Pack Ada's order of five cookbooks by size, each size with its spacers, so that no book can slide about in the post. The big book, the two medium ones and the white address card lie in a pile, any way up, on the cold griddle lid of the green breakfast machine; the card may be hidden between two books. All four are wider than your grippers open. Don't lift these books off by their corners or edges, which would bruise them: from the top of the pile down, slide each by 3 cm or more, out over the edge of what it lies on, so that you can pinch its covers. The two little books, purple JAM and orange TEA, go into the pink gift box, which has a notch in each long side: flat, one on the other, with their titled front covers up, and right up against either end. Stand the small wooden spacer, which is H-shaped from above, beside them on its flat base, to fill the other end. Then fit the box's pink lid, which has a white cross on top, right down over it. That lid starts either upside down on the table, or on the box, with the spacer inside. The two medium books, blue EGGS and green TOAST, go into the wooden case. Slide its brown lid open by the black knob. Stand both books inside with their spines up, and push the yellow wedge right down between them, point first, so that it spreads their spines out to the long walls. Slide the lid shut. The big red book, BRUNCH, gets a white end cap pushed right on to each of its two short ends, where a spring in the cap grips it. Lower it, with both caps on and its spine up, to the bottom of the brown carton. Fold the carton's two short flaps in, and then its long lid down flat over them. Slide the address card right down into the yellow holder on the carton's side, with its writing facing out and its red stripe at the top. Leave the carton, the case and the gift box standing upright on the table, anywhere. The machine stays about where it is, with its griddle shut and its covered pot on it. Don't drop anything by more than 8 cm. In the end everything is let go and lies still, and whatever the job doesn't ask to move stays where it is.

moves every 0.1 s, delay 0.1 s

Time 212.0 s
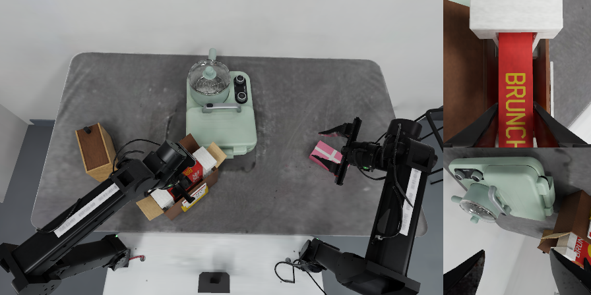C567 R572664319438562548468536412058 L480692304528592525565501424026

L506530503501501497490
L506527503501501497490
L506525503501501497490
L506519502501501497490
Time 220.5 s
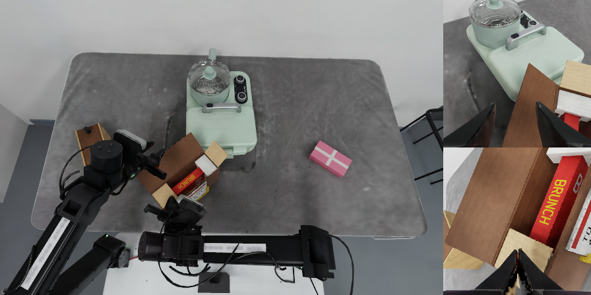C567 R472692291476558578572564474000 L465671321546557568584495446034

R499498499
hold
hold
hold
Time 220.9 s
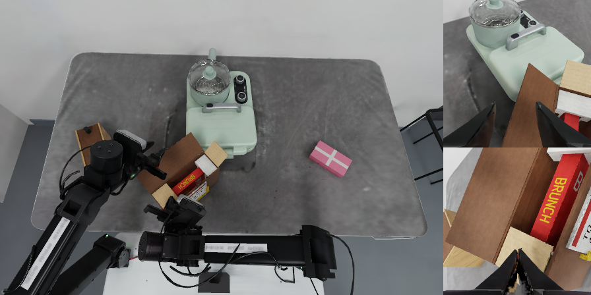C567 R472691290475559577572565474000 L465671321546557568584495446034

R509491500
R518483501
R532470505498500500500
R540464508496500499500
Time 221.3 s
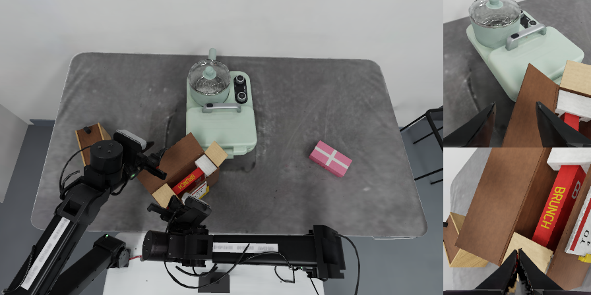C567 R476685291474559577570566473000 L465671321546557568584495446034

R546460517488498497500
R547460524481496496500
R546472529473492494500
R544486528468488493500
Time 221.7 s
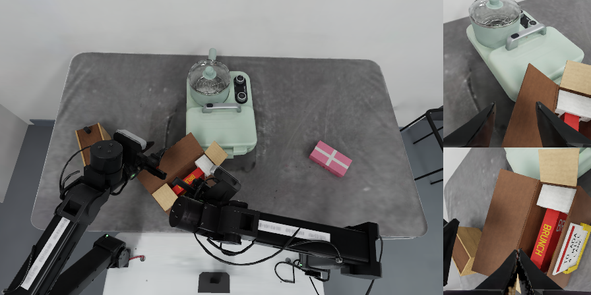C567 R493668299472571565569562462000 L465671321546557568584495446034

R538503525466484494500
R533512522466482496500
R528519524466482503500
R525521527467483510500
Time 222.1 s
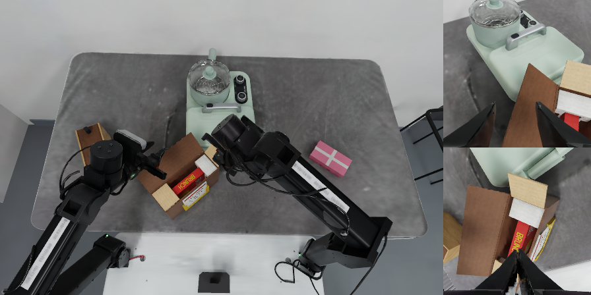C567 R508667312466591525576542450000 L465671321546557568584495446034

R522524533470487519500
R520527538474491524500
R513531536480496524500
R506533530486498523500
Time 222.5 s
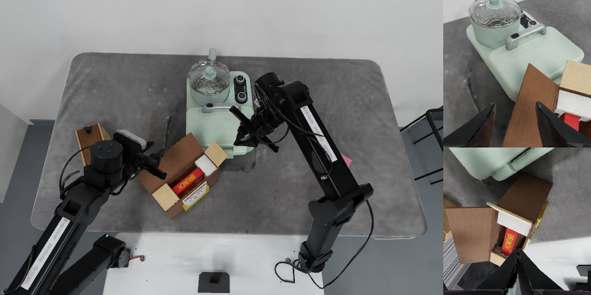C567 R518675325447584490572539443000 L465671321546557568584495446034

R492530515492499516500
R484528505495500510500
R485515500498499505500
R492505500
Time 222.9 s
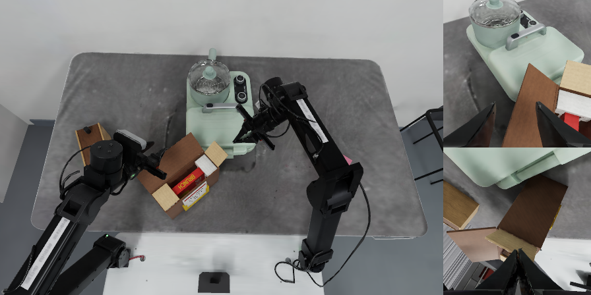C567 R518689332430569480564546438000 L465671321546557568584495446034

R498501500
R498501499
R498501499
R498501499
R499501499
